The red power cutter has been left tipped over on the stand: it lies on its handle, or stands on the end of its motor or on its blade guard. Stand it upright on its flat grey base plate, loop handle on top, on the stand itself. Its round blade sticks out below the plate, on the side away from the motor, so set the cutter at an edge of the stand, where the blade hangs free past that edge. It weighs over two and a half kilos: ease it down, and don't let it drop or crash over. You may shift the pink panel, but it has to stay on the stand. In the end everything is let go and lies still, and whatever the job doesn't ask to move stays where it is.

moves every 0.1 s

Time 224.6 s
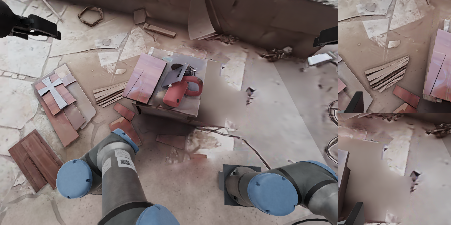C572 R596582321505587549600498492088 L411586335504589546600499495088

R498501500500498501500
R495503500500496501500
R489508501499492503500
R484513502499488503500
R478522502499483505495
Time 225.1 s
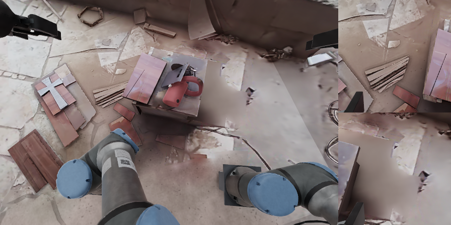C572 R592585321496587549600502504088 L411586335504589546600499495088

R474529501500481506495
R473537500501479507489
R473541500502479508494
R473547500504479508488
R472550500504479508494
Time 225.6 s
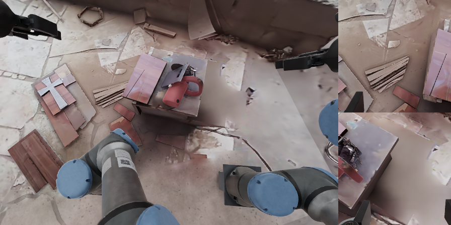C572 R579603322471584546592513536073 L411586335504589546600499495088

R472553500506480507488
R473555500506480507494
R472556501508481508490
R472557501508480508495
R471556502510481509493
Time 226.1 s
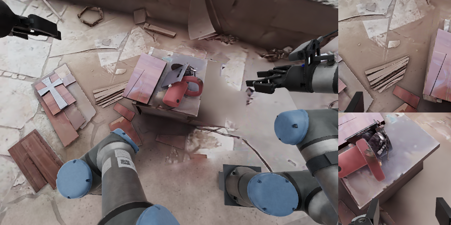C572 R566628322447573542575517564060 L411586335504589546600499495088

R471556502510482508500
R470553503511483509500
R469551504512483509500
R468546505513484509500
R469543506513485509500
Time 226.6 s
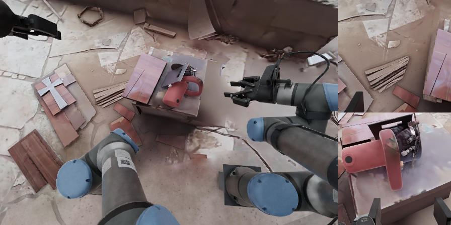C572 R552650325427557538553511584057 L411586335504589546600499495088

R473532506511488507500
R479524505508491506500
R489510503505496503500
R495504502502498501500
hold
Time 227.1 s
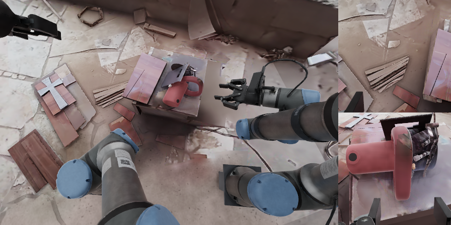C572 R546658326420549536543505590057 L411586335504589546600499495088

hold
hold
hold
R496503502
R491505504
R479513509
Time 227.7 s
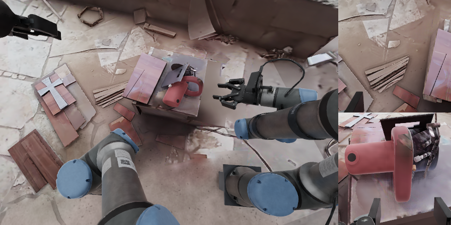C572 R544659327420549536543505590057 L411586335504589546600499495088

R470517513
R464522515
R465521514
R470519512
R475516510
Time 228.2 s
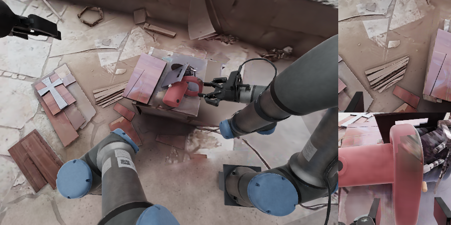C572 R529668334420549536543505590057 L411586335504589546600499495088

R480513508
R481512507
R489507505500500501460
R495503502500500501460
R501500500499500501460
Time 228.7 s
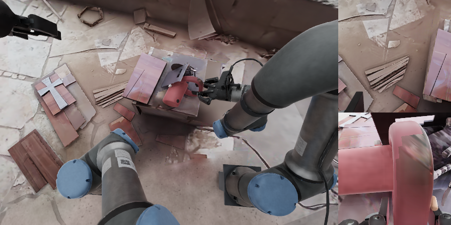C572 R523671336420548536543505590033 L411586335504589546600499495088

R500500500499500500460
R501501500499500500474
R500501500500500500474
R500501500500500500474
hold
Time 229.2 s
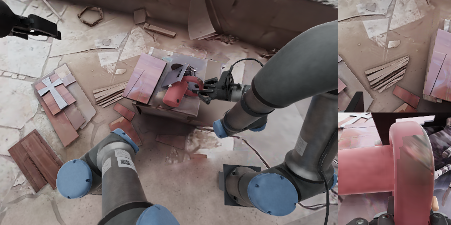C572 R523671336420548535543505590026 L411586335504589546600499495088

hold
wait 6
R500498500499500498490
R499496500498500497490
R497490500497500493490
R495486500497500491490
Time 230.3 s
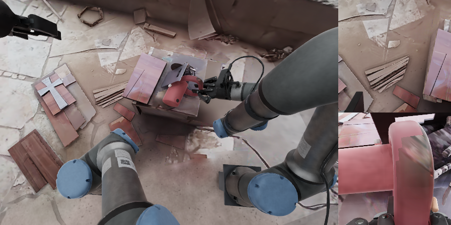C572 R523670336423553534543506590027 L411586335504589546600499495088

R491479501495500487490
R489476502494500486490
R487474504494500484490
R486475505494499484490
R485475506494499484490
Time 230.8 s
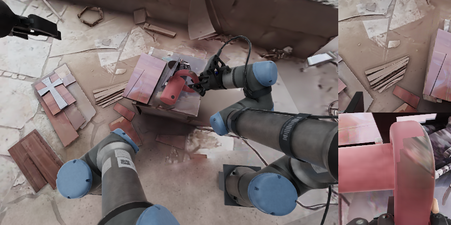C572 R518660338438574527544504590027 L411586335504589546600499495088

R484476506493499484490
R482476507494500484490
R481477508494500484490
R479478508494500484490
R478479508493500484490
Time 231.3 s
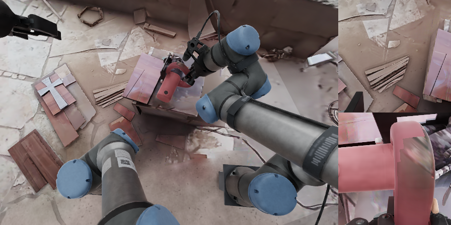C572 R510651341460590517545503589027 L411586335504589546600499495088

R477480508494500484490
R477481509494500484490
R480485508495500487490
R483488507496500489490
R488493503497500494490
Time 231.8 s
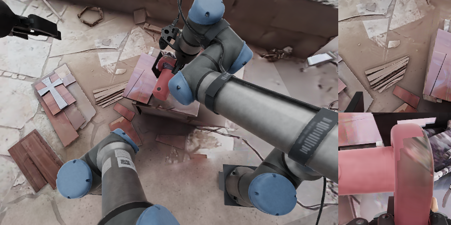C572 R502645344480598509545501589027 L411586335504589546600499495088

R488493504497500494490
R488493504497500493490
R488493504498500494490
R488494504498500494490
R488494505497500493490
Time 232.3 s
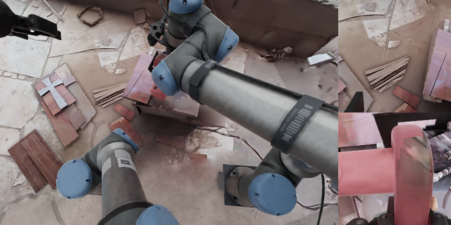C572 R497643346491599504545500589027 L411586335504589546600499495088

R488494504497500494490
R488494504498500494490
R487494504498501494490
R487494504498500494490
R488495504497500494490
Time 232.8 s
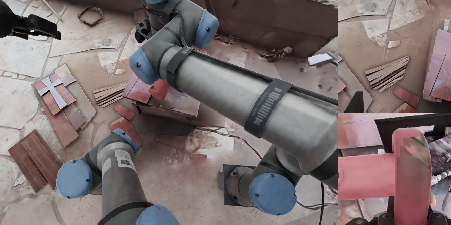C572 R492642347502600500545500589027 L411586335504589546600499495088

R487495504497500493490
R487495503498500494490
R486493502497502492490
R500500500500500500490
R500500500500500500490
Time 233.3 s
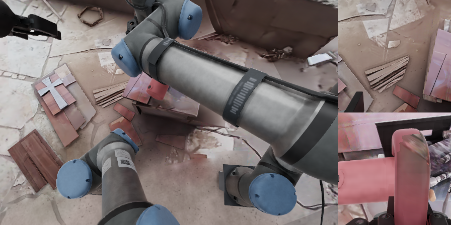C572 R488641348508600497546499589027 L411586335504589546600499495088

R517506495501499504490
R510501497
R517500495
R522500492
R509502498
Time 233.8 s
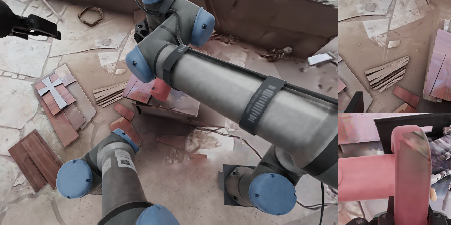C572 R493643346504600498545500589027 L411586335504589546600499495088

R509501497
R506502498
R504502499
R503502499
R503502499
R503502499
R503502499
R503502499
R503502499
R503499499
R503497499
R503494499
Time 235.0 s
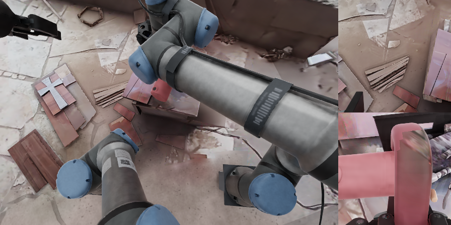C572 R495643346505600498545500589026 L411586335504589546600499495088

R502492500
R501489501
R501487501
R503484499501501500490
R505483498500503499490
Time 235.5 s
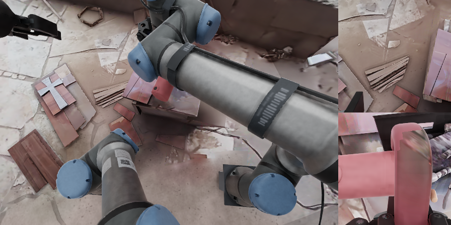C572 R497639345506600497546500589027 L411586335504589546600499495088

R507483497500509499490
R507486496500513499490
R510488494500518499490
R510490494499519498490
R510491494499520499490
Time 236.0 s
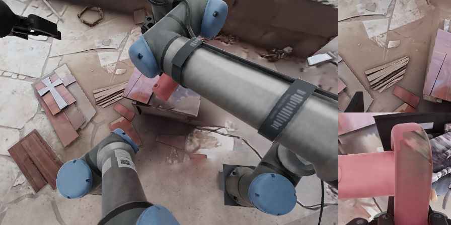C572 R501636342509599494565499576027 L411586335504589546600499495088

R510492494499520499490
R510493494500521500490
R511495493500521500490
R510495493501521500490
R511495493501520501490
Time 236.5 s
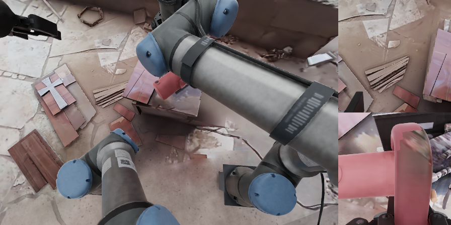C572 R505634339508599491586498552027 L411586335504589546600499495088

R511496493501521501490
R511497493500521501490
R511497493500521501490
R512497493500520501490
R513498493501520501490
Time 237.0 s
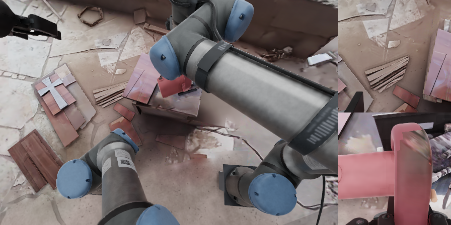C572 R511634335504599489598498522027 L411586335504589546600499495088

R512498493501521500490
R513499493501520500490
R512499493501518501490
R509499494501513501490
R508499495501511501490
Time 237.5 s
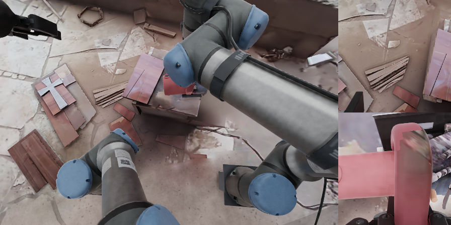C572 R516635332502599489600498495027 L411586335504589546600499495088

R508499495500510501490
R509500495500511501490
R507499496500510501490
R504498498501507500490
R504498498501505501490
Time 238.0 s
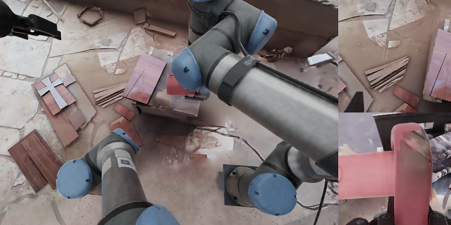C572 R519636330500599489598497481027 L411586335504589546600499495088

R504499498501504501490
R505500497500504501490
R504499498500504501490
R504498498500504501490
R504498498501504501490
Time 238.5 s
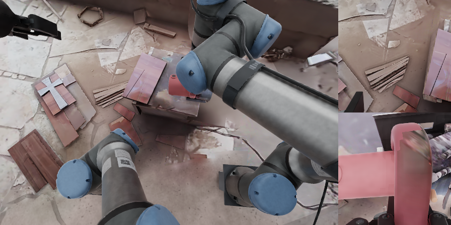C572 R521637328499599488597498475027 L411586335504589546600499495088

R503498499501503501490
R503499499501503500490
R502498499
R502498499
R501498498500501501490
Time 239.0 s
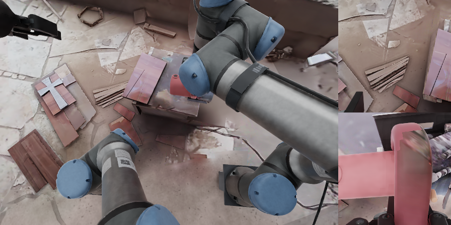C572 R523637328500599489596497472027 L411586335504589546600499495088

R501499499
R501498499
R502498500
R502498499501501501490
R502498499
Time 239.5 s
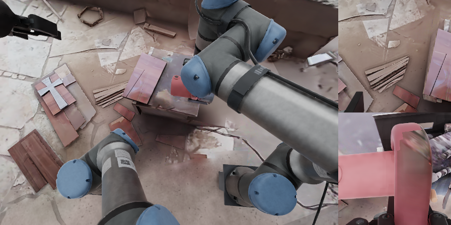C572 R524638327499599489596498471027 L411586335504589546600499495088

R502498500
R502498500500501501490
R502499500
R501498499500502501490
hold
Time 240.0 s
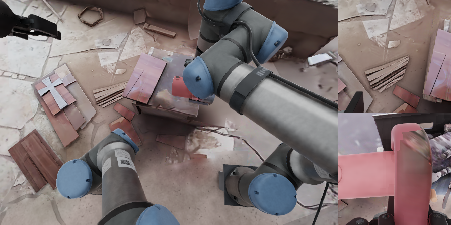C572 R525638326499599488595498470027 L411586335504589546600499495088

R500497501
R500498501
R500498501
R499498500
R499497501
R499497501
R499497501
R498500501
R497503501
R496507501501500501490
R496508501
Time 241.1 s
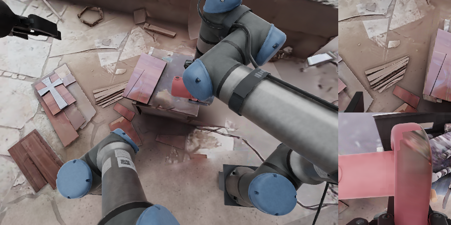C572 R524640327498599489595498469027 L411586335504589546600499495088

R497507502500500502490
R498506503
R500504507496500502490
R501503512493500502490
R503501516490500503490
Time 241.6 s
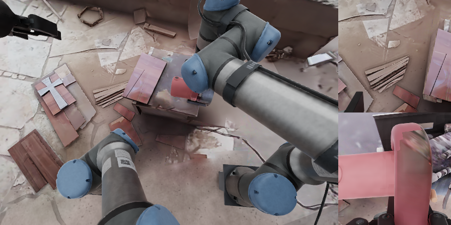C572 R524643329496599483595499470027 L411586335504589546600499495088

R503502515490500503490
R503503515490500503490
R501502509494500502490
R501502510494500502490
R501503510492500502490
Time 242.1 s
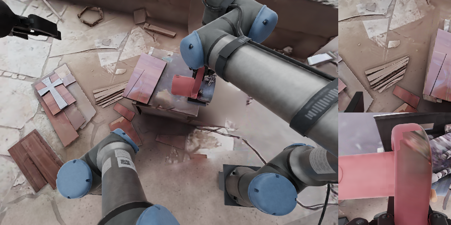C572 R525644335493596472595498470027 L411586335504589546600499495088

R502504514489500502490
R501502509493500502490
R502503508493500502490
R502504510492500502490
R503506514489500502490
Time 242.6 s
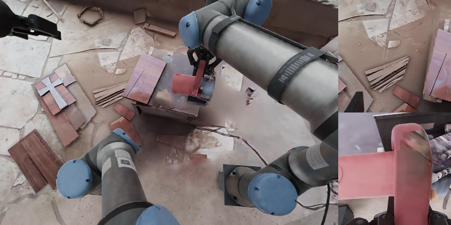C572 R527646340490591459596497471027 L411586335504589546600499495088

R502504509493500501490
R502504508493500502490
R502505509493500502490
R503507513490500503490
R501504508493500501490
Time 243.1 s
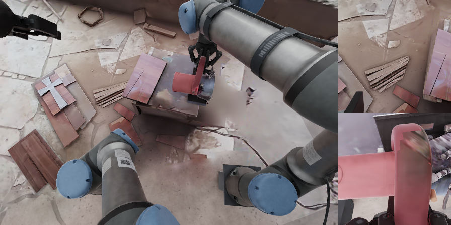C572 R528649345488585448596496471027 L411586335504589546600499495088

R501505508493500502490
R501506508492501502490
R503508512490501503490
R501505508493501501490
R501505507493500501490
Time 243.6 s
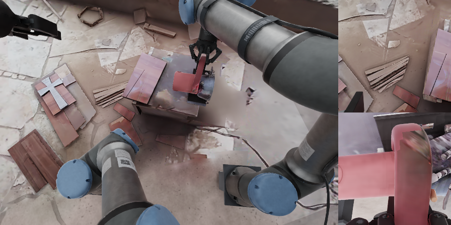C572 R529652349485578439596495471027 L411586335504589546600499495088

R501506507493500502490
R502508509491500503490
R501505506494500502490
R501504505495500501490
R501504505495500501490
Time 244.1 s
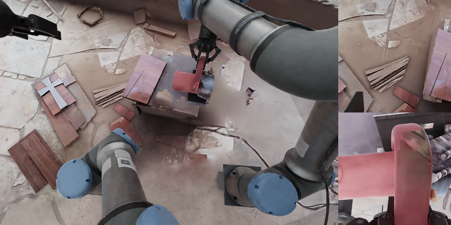C572 R529655352484571432596495472027 L411586335504589546600499495088

R501506506494501501490
R501506505494501501490
R501505504495500501490
R500504504495500501490
R501504504495500501490
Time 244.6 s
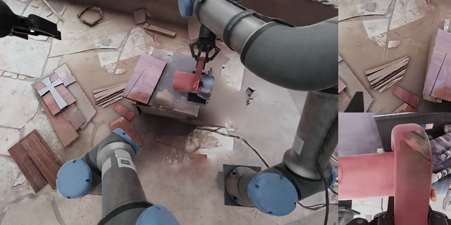C572 R530657355483565426596494473027 L411586335504589546600499495088

R501503503496501501490
R501502502497500501490
R500502502497500501490
R500502502497500501490
R501502502497501501490
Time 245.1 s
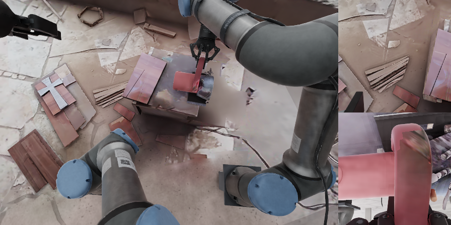C572 R530659356482562423596495473027 L411586335504589546600499495088

R500502501
R500502502497500500490
R500502501
R500501501498500500490
R500500500499501501490
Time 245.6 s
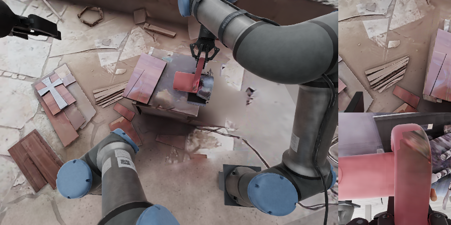C572 R530660357482560422596494473027 L411586335504589546600499495088

R500501501498501501490
R500501501
R500501501498500500490
R500501501498500500490
R500501502497500501490
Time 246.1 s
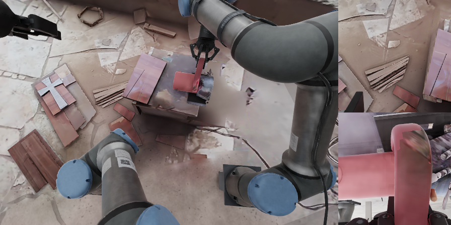C572 R530661357481557420596494473027 L411586335504589546600499495088

R500502502
R500503502
R500503502499501500490
R500503502
R500503502
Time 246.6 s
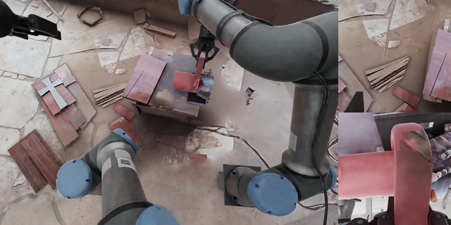C572 R530661357481555419596494473027 L411586335504589546600499495088

R501503501
R501503501
R500503501
R500503501
R500503501
R500503501
R501502501
R501500500
R501500500500500500531
R501500500500500500531
R501500501500500500530
